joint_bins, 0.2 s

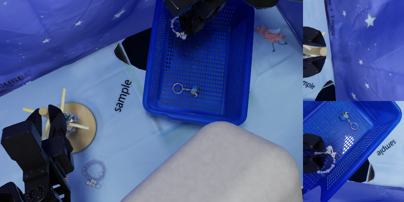R joints -80 -56 96 -98 -18 24 61, 452 -220 113, -5 28 -96, 98 18 1, 3. L joints -1 65 -19 -156 97 29 73, 371 168 268, 78 -10 -62, -13 -99 0, 19. Camera 158 26 1012, 18 -9 -98, -44 -90 0

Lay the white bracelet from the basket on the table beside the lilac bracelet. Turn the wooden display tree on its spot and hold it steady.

126 127 127 129 126 127 132 0 128 128 128 128 128 128 128 0
